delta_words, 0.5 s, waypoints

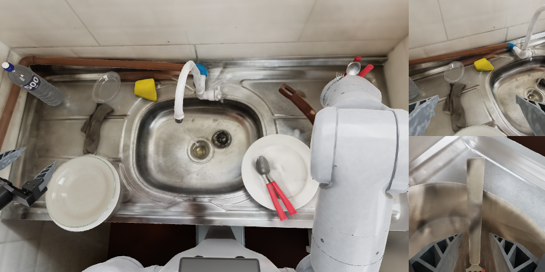R 384 777 120, 34 82 -47, -81 0 -58, 27. L -401 552 98, 30 58 76, 93 1 -37, 83. Camera 837, -5 97 26, 100 6 0

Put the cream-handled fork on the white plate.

R right 1 tipaway 0 close 27
